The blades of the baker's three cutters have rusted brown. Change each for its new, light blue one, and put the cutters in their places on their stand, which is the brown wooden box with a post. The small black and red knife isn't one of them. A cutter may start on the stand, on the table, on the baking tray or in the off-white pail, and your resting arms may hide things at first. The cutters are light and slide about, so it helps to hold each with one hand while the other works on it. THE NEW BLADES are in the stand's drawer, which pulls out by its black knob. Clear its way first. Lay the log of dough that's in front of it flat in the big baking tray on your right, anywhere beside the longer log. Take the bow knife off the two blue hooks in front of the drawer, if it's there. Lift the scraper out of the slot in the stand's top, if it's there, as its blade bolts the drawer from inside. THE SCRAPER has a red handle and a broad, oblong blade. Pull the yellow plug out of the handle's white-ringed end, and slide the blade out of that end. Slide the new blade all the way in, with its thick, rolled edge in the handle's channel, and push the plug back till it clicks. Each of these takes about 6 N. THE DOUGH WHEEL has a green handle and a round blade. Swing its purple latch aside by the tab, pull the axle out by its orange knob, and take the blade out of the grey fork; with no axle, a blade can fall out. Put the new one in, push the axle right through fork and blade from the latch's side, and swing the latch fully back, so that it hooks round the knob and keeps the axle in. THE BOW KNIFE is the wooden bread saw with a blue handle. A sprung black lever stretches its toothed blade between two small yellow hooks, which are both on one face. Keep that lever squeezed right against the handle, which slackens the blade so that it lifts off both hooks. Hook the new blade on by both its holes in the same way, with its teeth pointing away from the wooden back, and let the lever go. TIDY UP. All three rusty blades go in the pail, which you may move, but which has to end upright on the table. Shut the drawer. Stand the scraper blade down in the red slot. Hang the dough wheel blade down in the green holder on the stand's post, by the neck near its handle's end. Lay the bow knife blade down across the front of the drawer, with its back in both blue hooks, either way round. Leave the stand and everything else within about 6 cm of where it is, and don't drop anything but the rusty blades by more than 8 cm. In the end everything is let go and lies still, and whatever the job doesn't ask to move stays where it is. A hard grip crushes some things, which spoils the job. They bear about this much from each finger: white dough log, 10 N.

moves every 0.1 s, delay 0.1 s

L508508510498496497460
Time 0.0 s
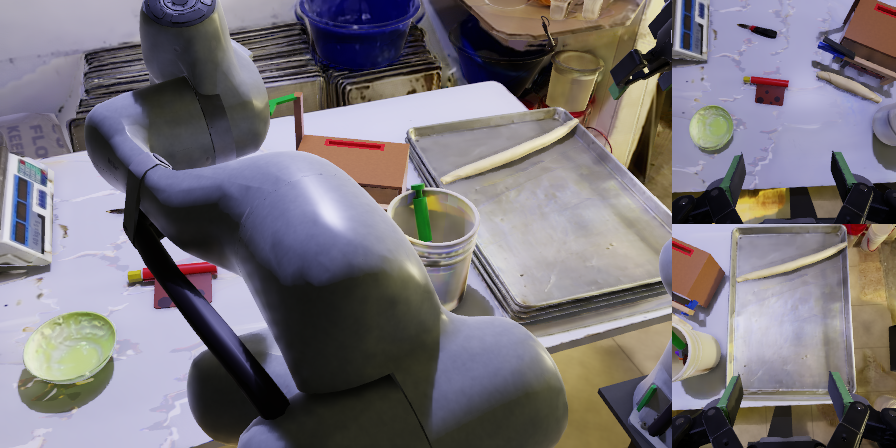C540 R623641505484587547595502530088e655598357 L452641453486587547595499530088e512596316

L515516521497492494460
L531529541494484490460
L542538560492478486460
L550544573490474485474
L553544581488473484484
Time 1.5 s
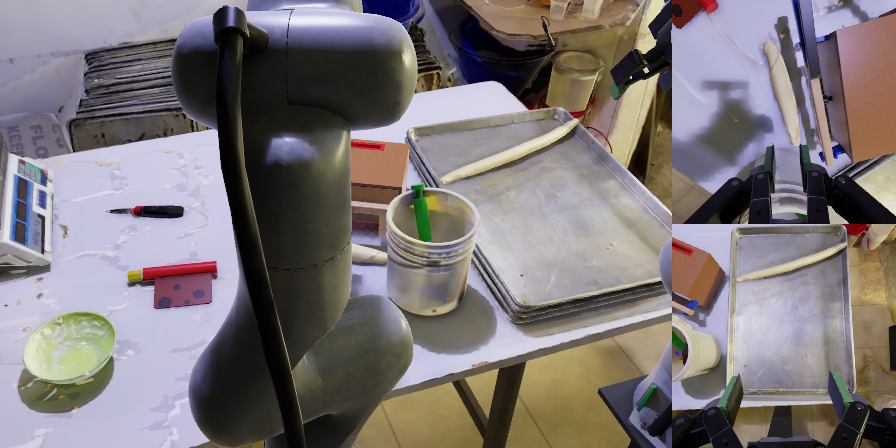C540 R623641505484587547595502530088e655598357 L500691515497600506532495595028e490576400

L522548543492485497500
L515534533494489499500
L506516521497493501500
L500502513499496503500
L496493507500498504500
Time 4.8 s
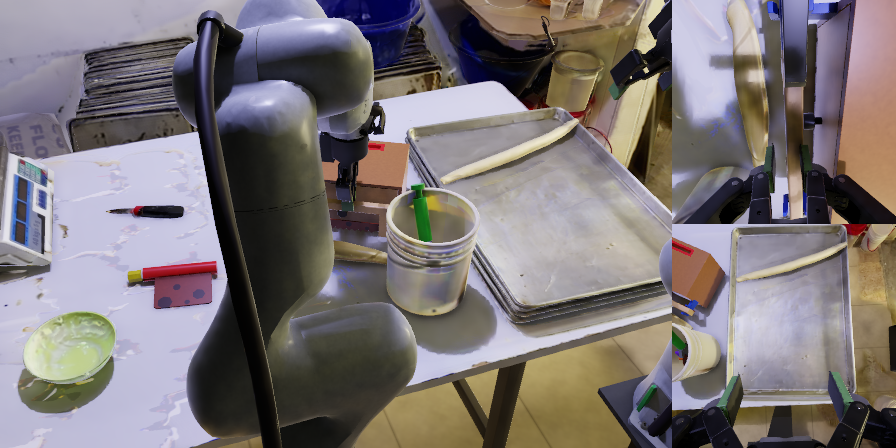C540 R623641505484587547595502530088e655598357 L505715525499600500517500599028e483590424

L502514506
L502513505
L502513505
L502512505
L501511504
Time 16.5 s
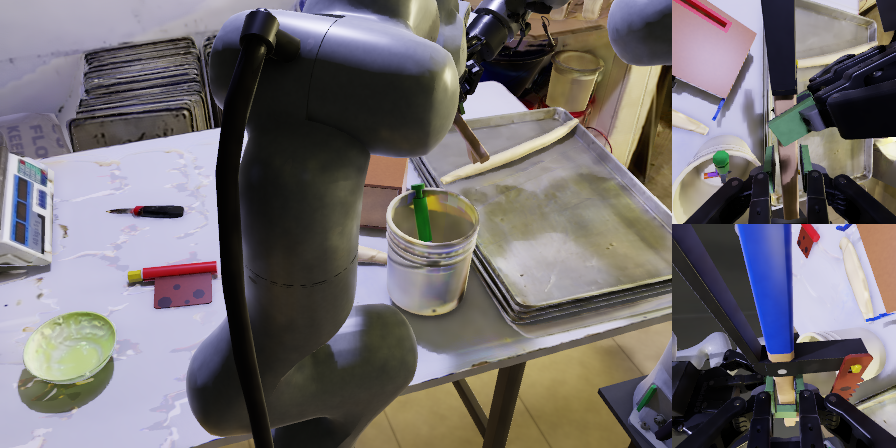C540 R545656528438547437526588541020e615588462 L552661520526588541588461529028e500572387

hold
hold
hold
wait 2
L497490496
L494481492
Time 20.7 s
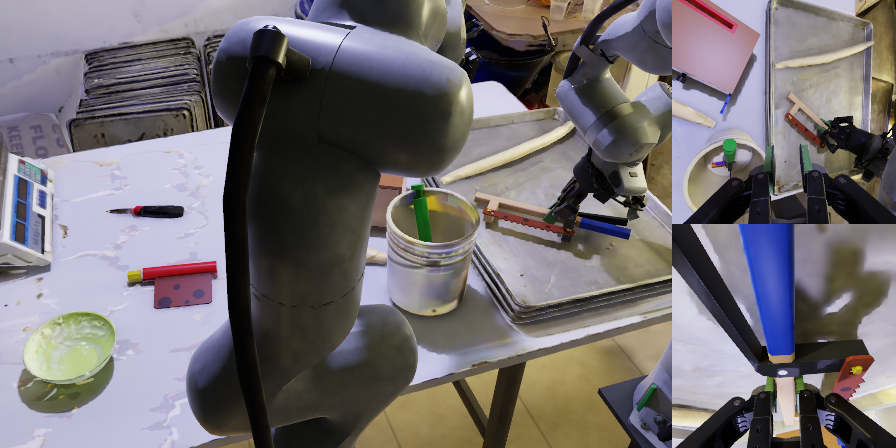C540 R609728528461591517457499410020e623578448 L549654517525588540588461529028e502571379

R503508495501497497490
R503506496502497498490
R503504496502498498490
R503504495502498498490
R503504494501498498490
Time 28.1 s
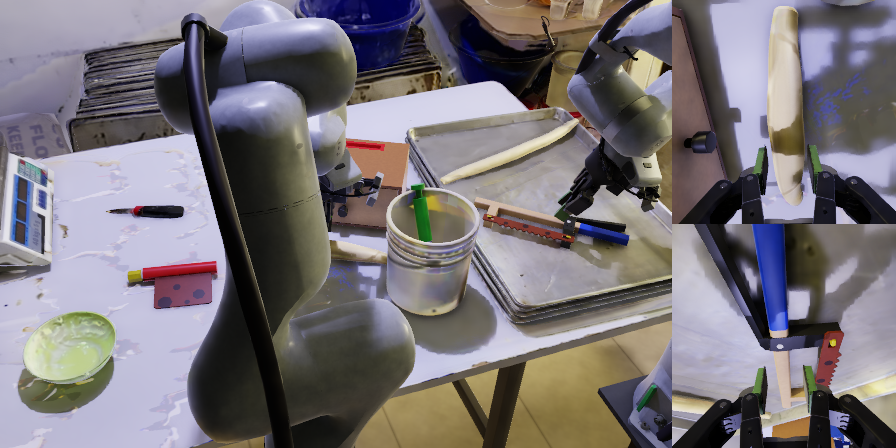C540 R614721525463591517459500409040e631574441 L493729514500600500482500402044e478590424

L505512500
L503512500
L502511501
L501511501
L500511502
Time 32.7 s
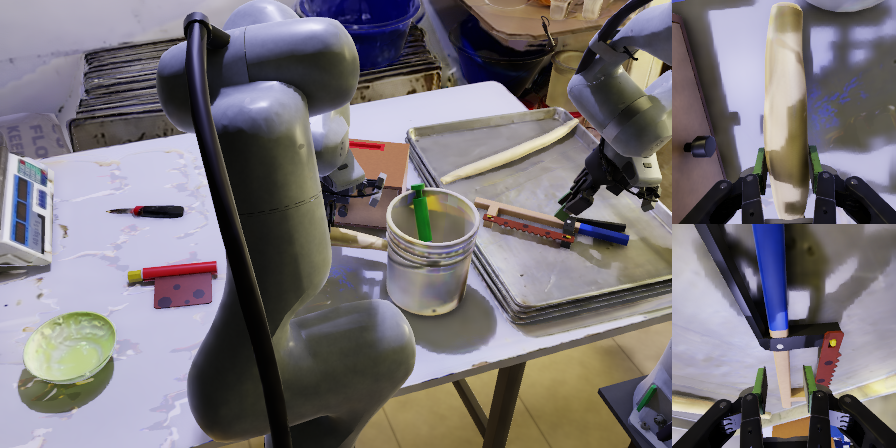C540 R614721525463591517459500409040e631574441 L494729513500600500482500402044e479590423

L501503504
L501503504
L501503504
L501503504
L501503504
L501503504
L501503504
L501502504
L501501504
L500500503
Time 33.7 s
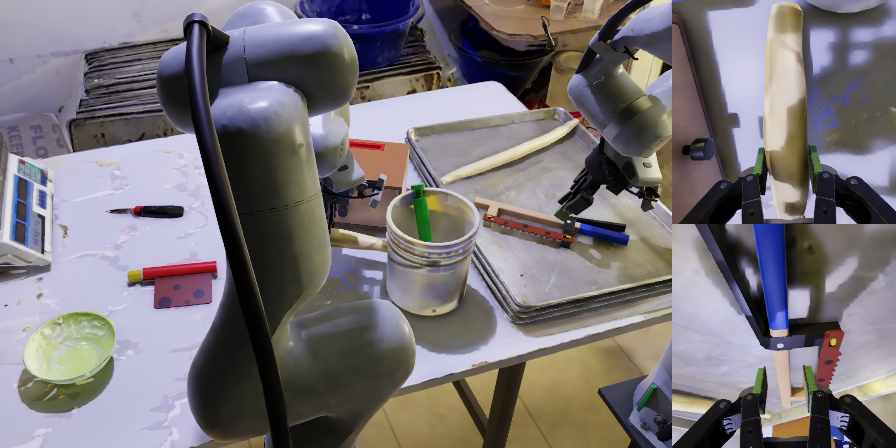C540 R613720525463591517459500409040e631574440 L494730514500600500482500402044e479590424

hold
hold
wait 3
R515501505 L499486499
R530500510 L497472499
R557500519 L496454498500498500500
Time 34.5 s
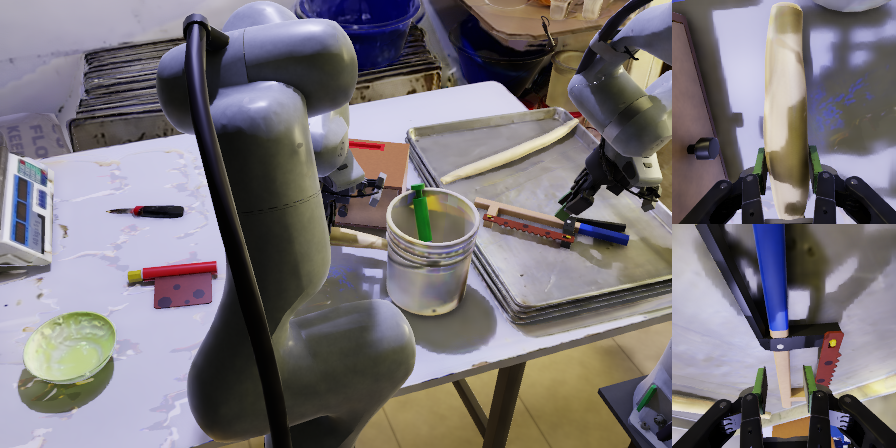C540 R615721525463591517459500409040e632574441 L495729515501600500482501402044e479590423

R579500527 L492438495
R586501533 L492432493499497502500
R585504535 L493432492499497503500
R568509530 L502442495499497502500
R551514526499498496500 L511453499498496502500
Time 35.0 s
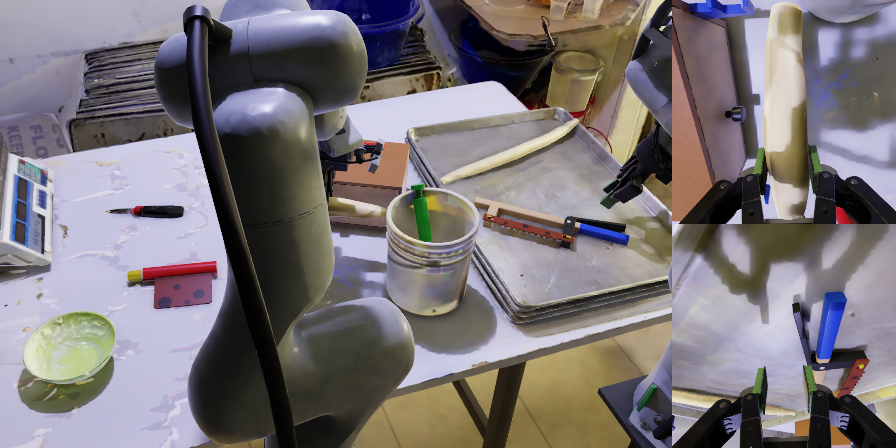C540 R642716532460589520457501410040e637575443 L494708517501600501485502401044e482584415

R531517519498497496500 L530467509498495501500
R517517514498497496500 L546477519498493501500
R511515511498497497500 L561488528498491500500
R509512509498498497500 L569496534498491500500
R508511509499498497500 L570504536498491501500
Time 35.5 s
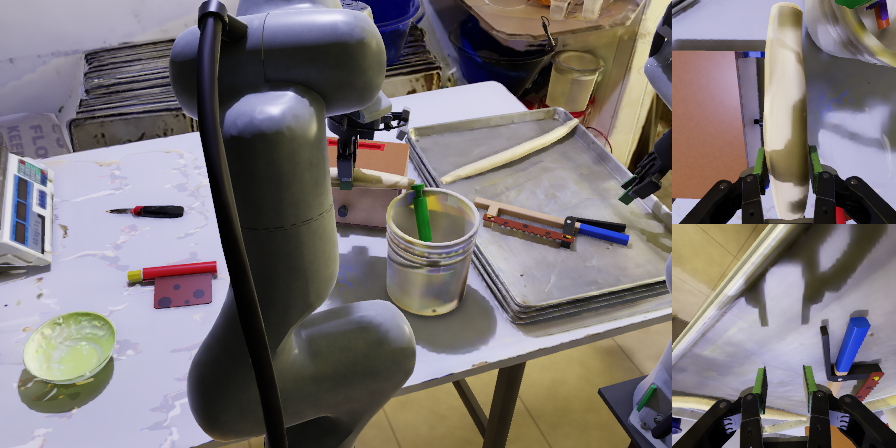C540 R648718535461590519457501410040e636577448 L511697523502600501490502401044e487584416

R508510509499498498500 L566509537498492502500
R507510508499498498500 L566511535499492503500
R507511505 L567511534499493504500
R506509502 L572511532499493504500
R504506499 L578510530499493505500
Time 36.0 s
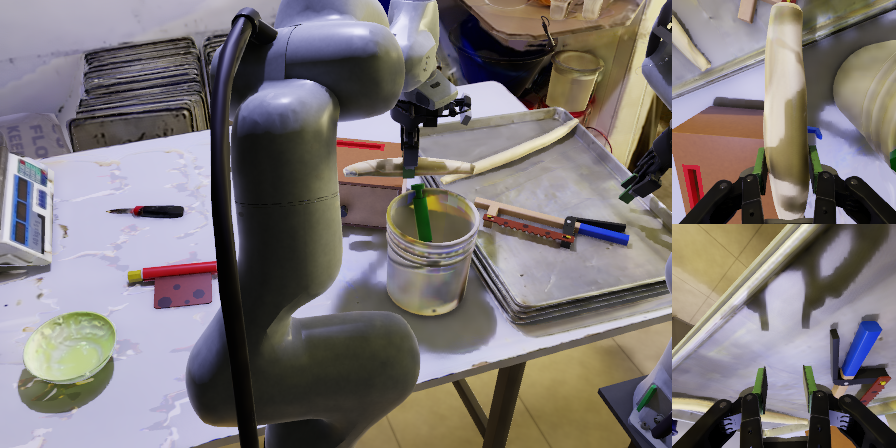C540 R649720537463591518459501409040e635578451 L538699532504600500496500400044e494593427

R501502499 L579510528500493505500
R499498499 L578511527501494505500
R497496500 L575512524501494505500
R497496500 L573512521501494505500
R497496500 L567512513501494505500
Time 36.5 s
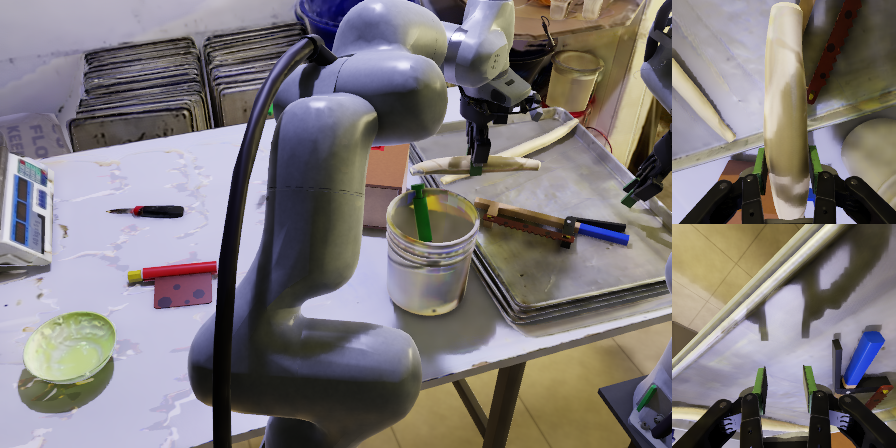C540 R651722537464592517459500409040e634579453 L575703538504600498500498400044e510609438

R497496499 L563513506502494504500
R497496499 L554513494502494504500
R497496499 L547512485502494505500
R497496499 L537510473502495505500
R497496499 L530508463502495506500
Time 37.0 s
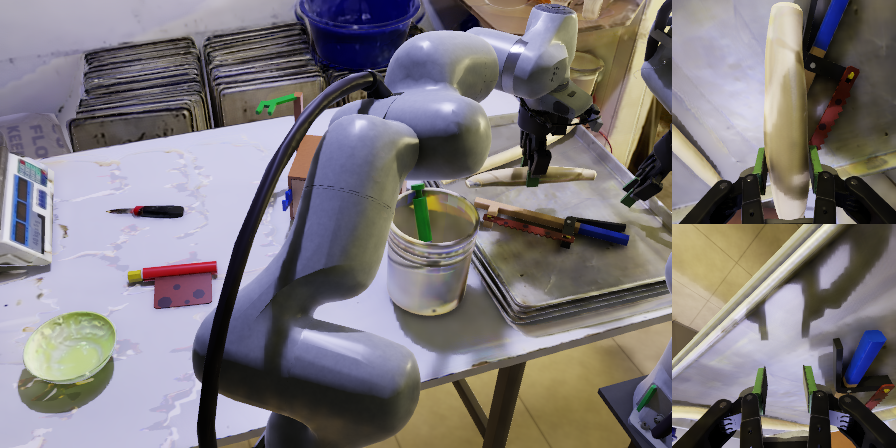C540 R651721538463591517459501409040e634579453 L601708532504600497502497400044e524621440

R498497499 L525507452503496506500
R498498498 L522508442503497505500
R499499497 L519507434503497505500
R499501496 L515506429503497505500
R499501497 L510506433504497506500
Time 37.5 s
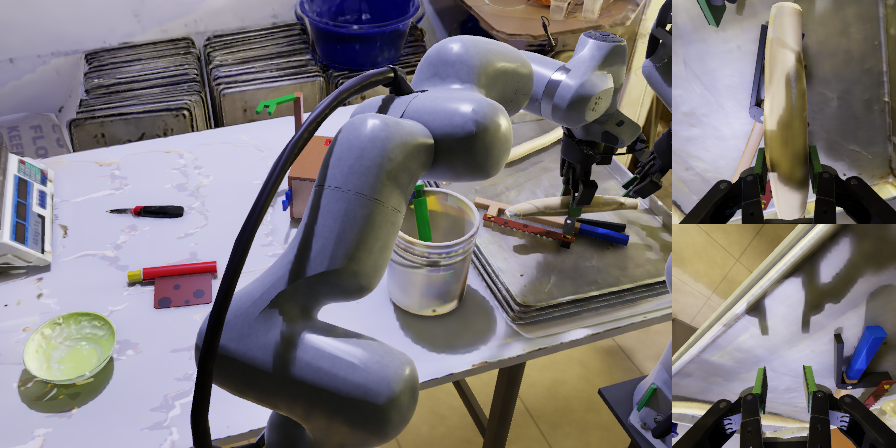C540 R650720538463591518459501409040e635579453 L617713511504600496504496400044e529616435

R500501498 L507508439504498505500
L500511457504498505500
L494514473504498504500
L489520489504498504500
L487524499505497504500
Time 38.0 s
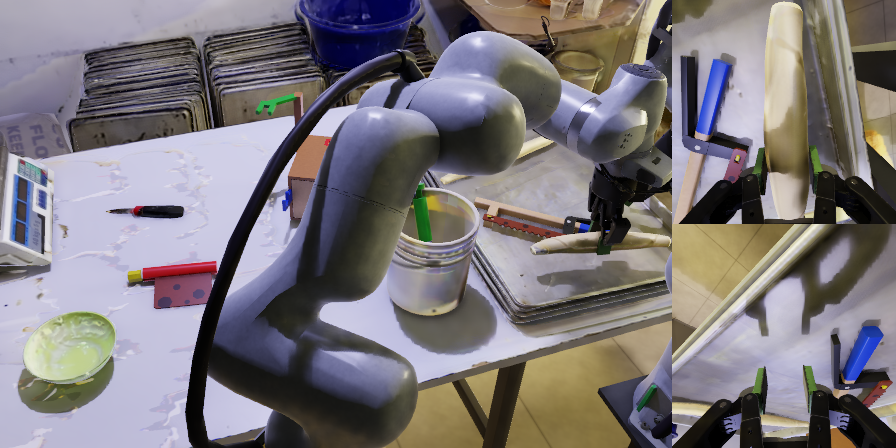C540 R650721537462591518459501409040e635579452 L623718493503600496504496400044e531610430

L488528503505497504500
L491531504504497503500
L493525504504498503500
L495519504504498503500
L495513504504498503500
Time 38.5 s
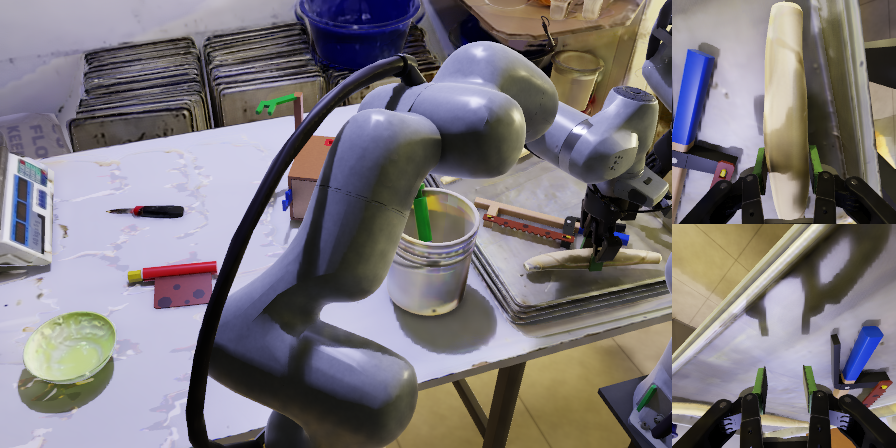C540 R650721537462591518459501409040e635579452 L621728493502600496504496400044e531612431

L496509504504498503500
L496505505505498503500
L496503505505498503500
L496502505505498503500
L495502505504498503500
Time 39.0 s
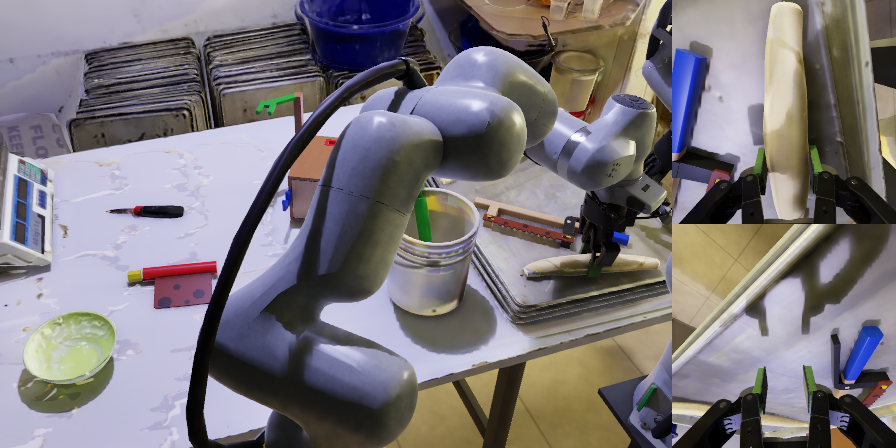C540 R650721537462591518459501409040e635579452 L621729493502600496504496400044e532613431

L495502505504498503500
L496502503503498502500
L497501502
hold
hold
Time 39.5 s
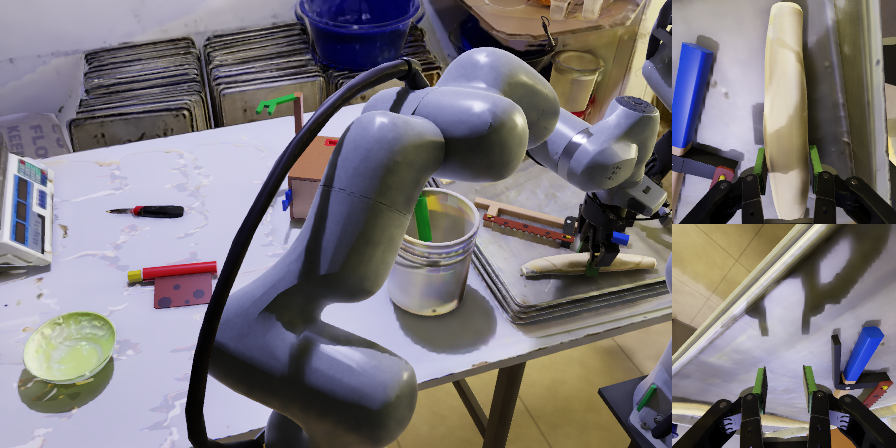C540 R650721537463591518459501409040e635579452 L620730494500600500506500400044e532613431

hold
hold
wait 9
L500499499500500500516
L499499499500500500516
L499499499500500500514
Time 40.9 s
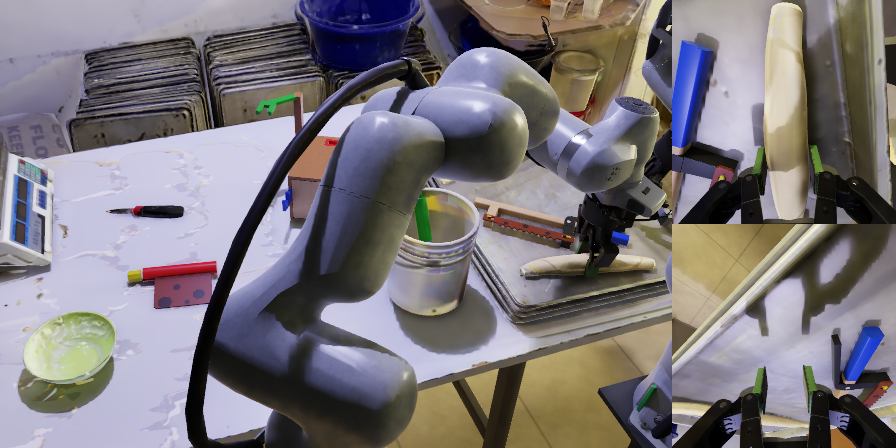C540 R650721537463591518459501409040e635579452 L620730495500600500506500400058e532613431

L499501498
L499503498
L499504499
L500504499
L500503501
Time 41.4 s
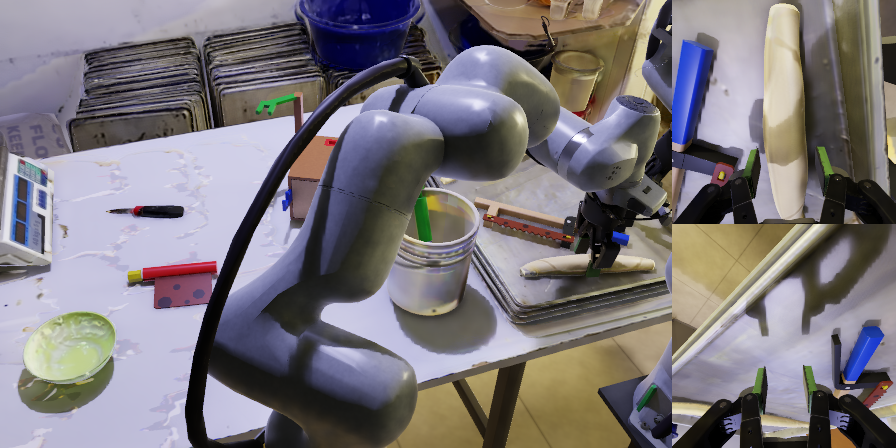C540 R650721537463591518459501409040e635579452 L619729494499600500506500400060e532612431

L501502501
L501502501
L502501501
L502502501
L502502501
L502502501
L502502501
L502501501
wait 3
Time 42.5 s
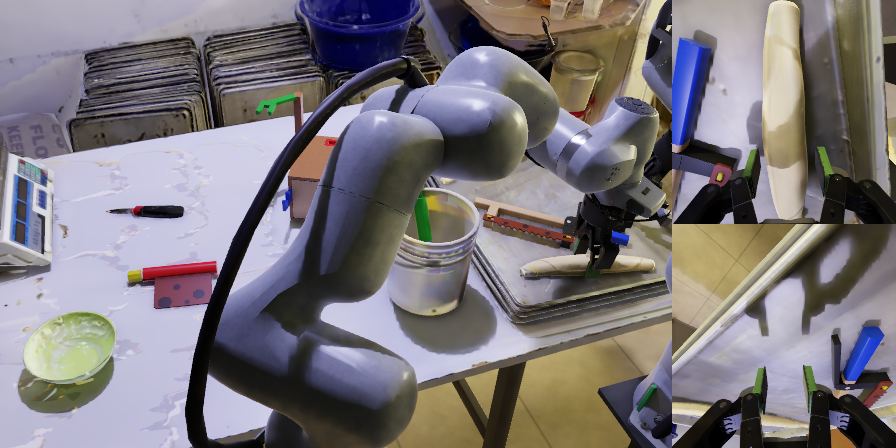C540 R650721537463591518459501409040e635579452 L619730494499600500506500400060e532613431

hold
hold
hold
hold
hold
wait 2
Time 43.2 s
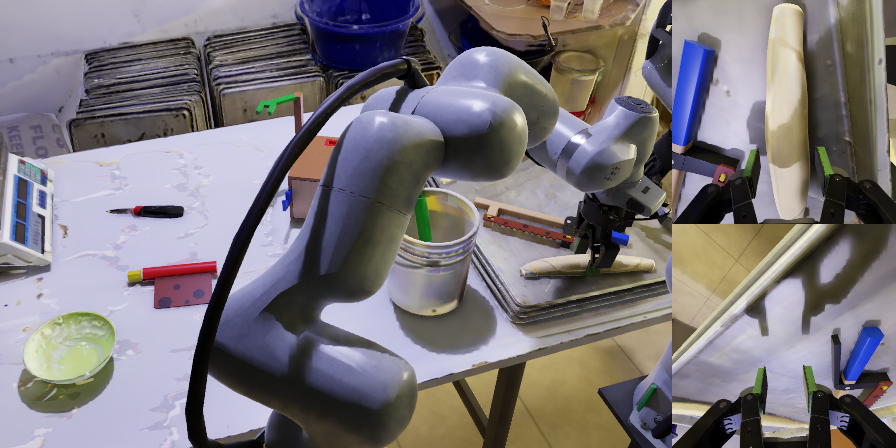C540 R650721537463591518459501409040e635579452 L620730495500600500506500400060e532613431

hold
R511493503 L500487498
R521487507 L500474498
R535477512 L499460498
R544469516 L496449497
R539470514500501503500 L493444498
R531474511499501503500 L490444497
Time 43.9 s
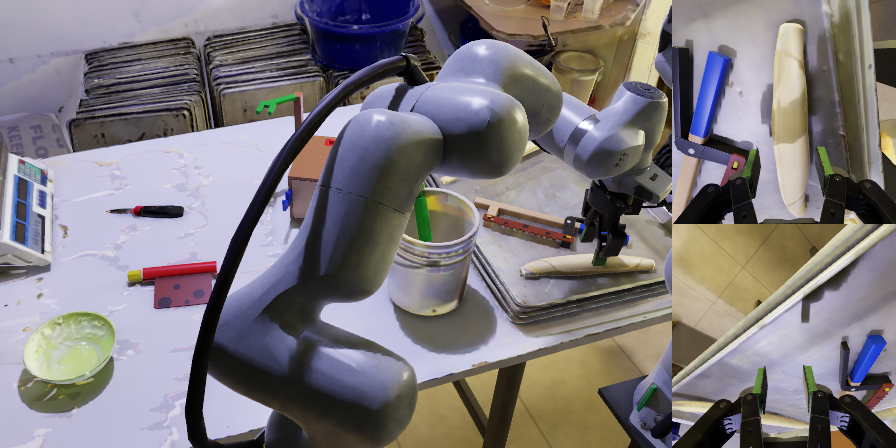C540 R661715541465592518460503409040e637579452 L621719496500600502506502400060e531610430

R517483507499501503500 L481452505499495500486
R506491504499500503500 L474460513499492499486
R500496501 L454467529500485498488
R498498500 L438470542501478498500
R499498500 L423469546502473498500
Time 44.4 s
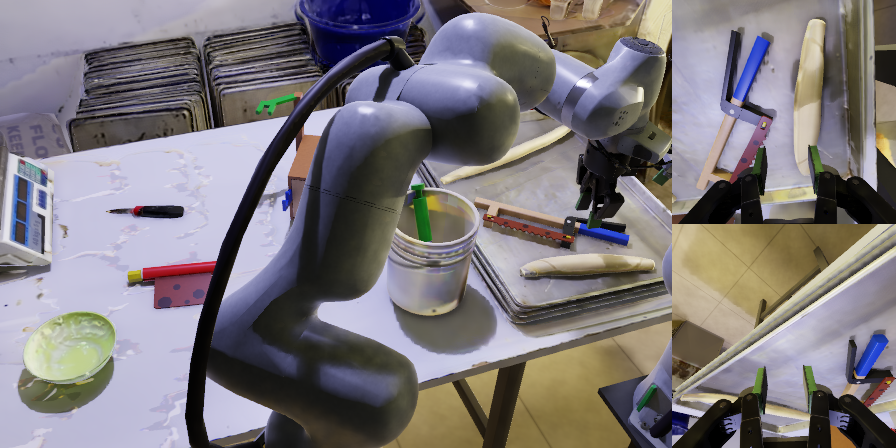C540 R666711542465592519459503409040e639578452 L613704506500600505518505402046e525603427

R499498500 L416466544502472497500
R500498500 L413463535503471497500
R502498501 L413461528504471496500
R503500501 L411463520504471495500
R502501500 L409465515504471495500
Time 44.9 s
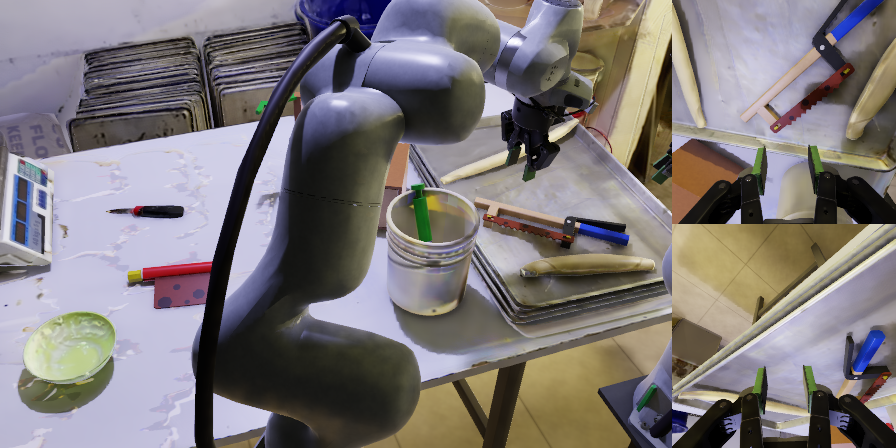C540 R665710542462591518459501409040e639578451 L585693525500600509549508413046e515596426

R501502500 L405473509504471494500
R501503500 L403479505505470494500
R500503500 L401492499505470493500
R500502500 L401502494504470493500
R500502500 L403517489504471492500
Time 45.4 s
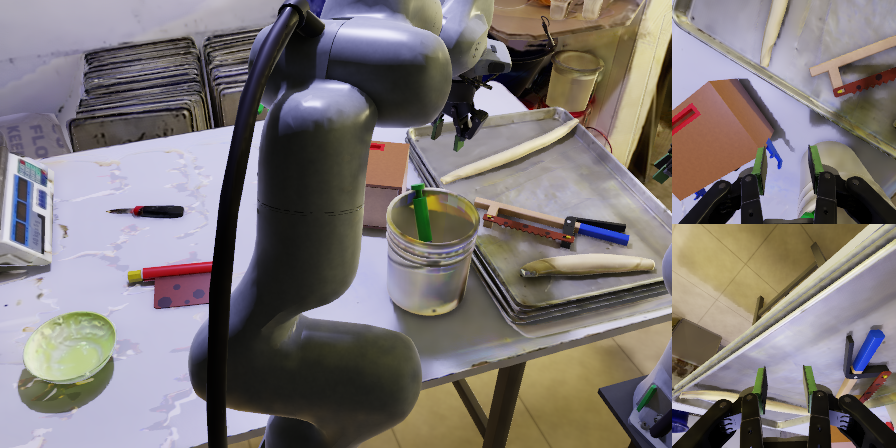C540 R666710542462591518459501409040e639578451 L550685534501599517577509437046e503586419

R500502500 L406528485504472492500
R500502501 L413542482504473491500
R500502501 L419551479504474492500
R500502501 L433553478503478492500
L444552479503481493500
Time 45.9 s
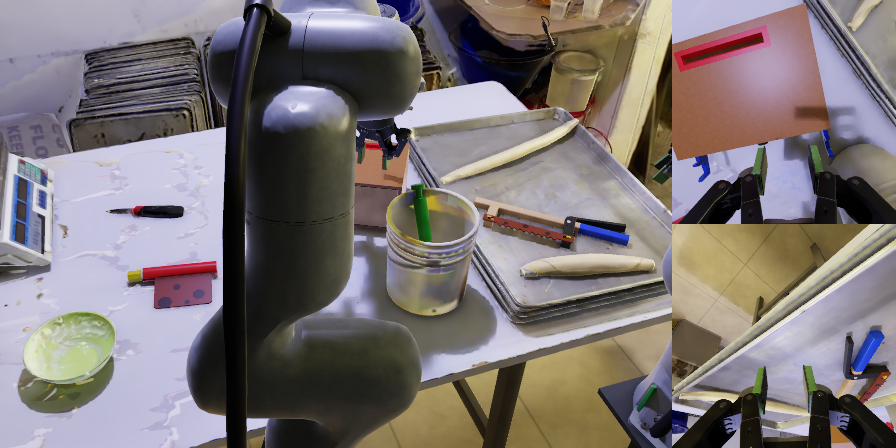C540 R666710542462591518459501409040e639578452 L515699534503597522594505466046e495583416

L461541484502485494500
L472533488502488496500
L484518492502492497500
L492507494501495498500
L496500494501497498500
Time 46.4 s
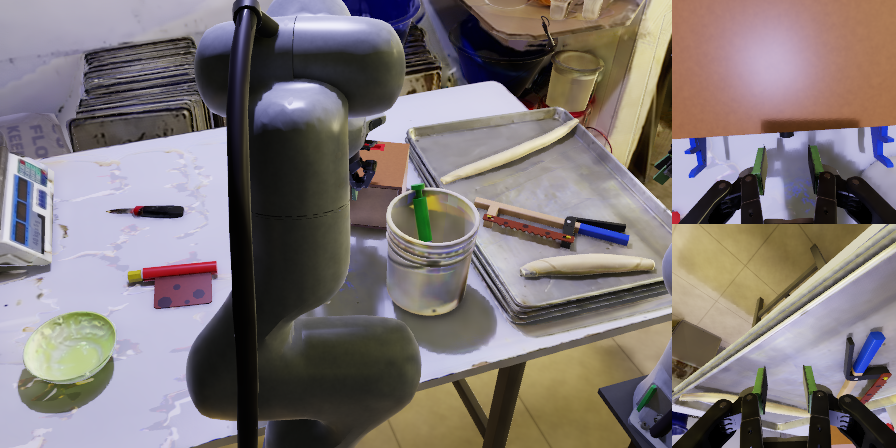C540 R666711542463591517459501409040e639579452 L502714530504597525598501480046e491585419

L496497494501497498500
L496497495501497498500
L496497494501497498500
L496497494
L496497493
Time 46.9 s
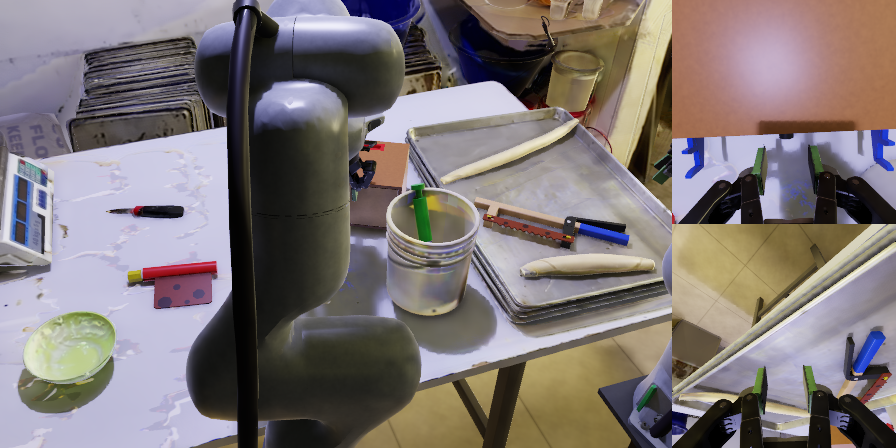C540 R666711542463591517459501409040e639579452 L502714530505597525598500483046e491585419

L497496494
L498496496
L499497498
hold
hold
